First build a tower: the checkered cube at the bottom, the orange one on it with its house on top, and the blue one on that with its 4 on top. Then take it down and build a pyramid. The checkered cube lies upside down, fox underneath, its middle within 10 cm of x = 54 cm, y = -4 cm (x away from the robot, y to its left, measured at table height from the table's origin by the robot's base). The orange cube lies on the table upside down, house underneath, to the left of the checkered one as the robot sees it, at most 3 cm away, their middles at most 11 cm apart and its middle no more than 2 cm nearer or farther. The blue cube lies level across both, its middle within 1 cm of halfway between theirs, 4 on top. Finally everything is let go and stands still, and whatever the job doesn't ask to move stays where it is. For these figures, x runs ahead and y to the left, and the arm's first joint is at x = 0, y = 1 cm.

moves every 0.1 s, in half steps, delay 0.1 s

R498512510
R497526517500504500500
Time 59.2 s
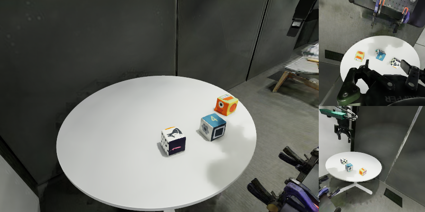C534 R595535381492600503438497422088e653459272

R493550534499506498500
R491568550499508498500
R491576554499510498500
R491584559499512498500
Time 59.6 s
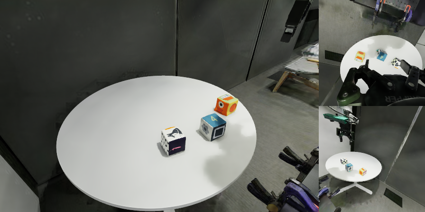C534 R594542385493600503436498423088e650458277

R492584561499514498500
R492586561500514500500
R494562546500510500500
R492560547500510500500
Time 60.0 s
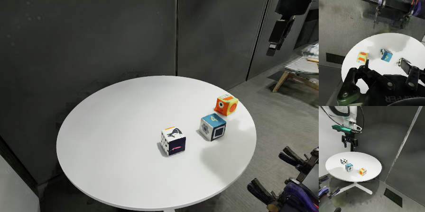C534 R593554393495600502433499426088e644456286

R490560551501512502500
R487568558501514502500
R491552548499512503500
R490558552498512501500
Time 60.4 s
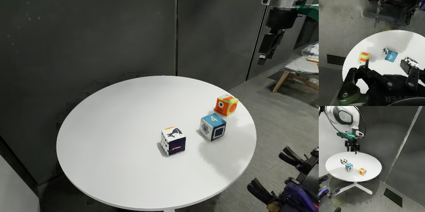C534 R592562398496600503431499428088e640456292

R488562558498512501500
R487570565500514500500
R490556551500510500500
R490560552500510500500
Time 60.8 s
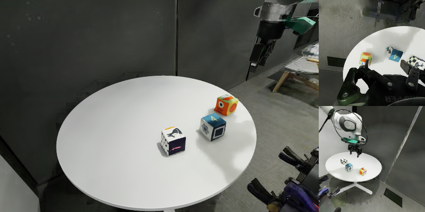C534 R591572405497600502427499431088e634457302

R488564558500512500500
R489570564500514500500
R490556552500512500500
R491560554500512500500
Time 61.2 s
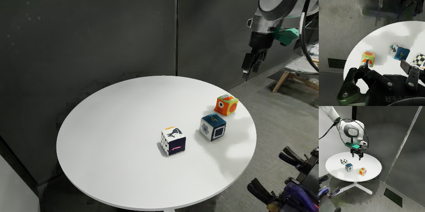C534 R589582411498600501425499434088e628460311

R488564558500512500500
R489572564500512500500
R490556552500510500500
R492562556500512500500
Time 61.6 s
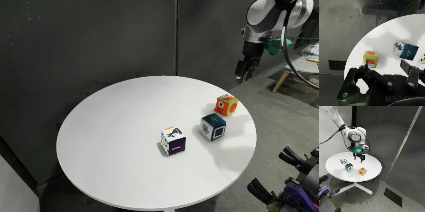C534 R588591418499600501422500437088e622464320

R489566559500512500500
R487572565500514500500
R490558552501510502500
R487562554501510502500
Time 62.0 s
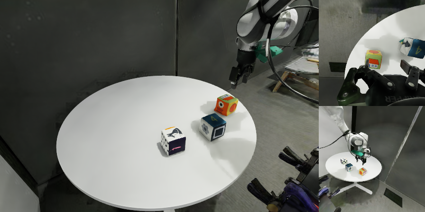C534 R587600424500600500420500440088e617470328

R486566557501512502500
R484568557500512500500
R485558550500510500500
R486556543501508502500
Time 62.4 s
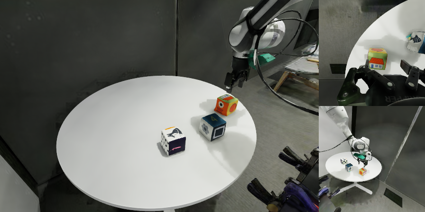C534 R587609430501600500418501443088e613476336

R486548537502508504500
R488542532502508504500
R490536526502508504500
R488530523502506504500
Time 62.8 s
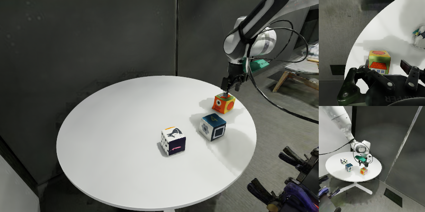C534 R586615434501600500417501445088e611481341

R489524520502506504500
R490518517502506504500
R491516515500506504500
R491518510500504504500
